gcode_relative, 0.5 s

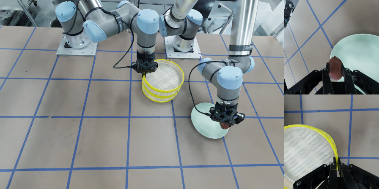R 356 71 118, 0 3 -100, 0 -100 -3, 8. L 604 470 69, 26 40 -88, -47 -75 -47, 37. Camera 815 16 708, -50 6 -87, 2 100 6

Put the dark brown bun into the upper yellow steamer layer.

T1 G91 G1 X0.0 Y0.0 Z0.0 A0.0 B0.0 C0.0 S0.5
T2 G91 G1 X-1.3 Y-1.8 Z4.3 A0.0 B0.0 C0.0 S36.7
